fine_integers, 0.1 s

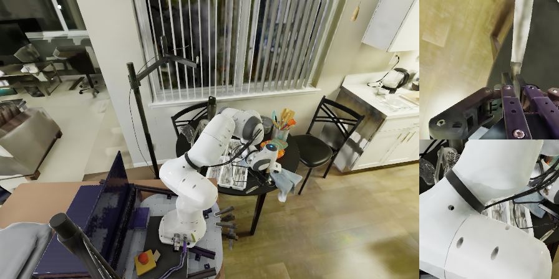R 356 -450 76, 0 0 -100, 88 48 0, 9. Camera -489 -61 1211, 76 -4 -65, -5 -100 0
35579,-44993,7649,15980,27047,86,918

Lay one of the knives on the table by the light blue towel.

35992,-45232,4378,16716,26618,79,13
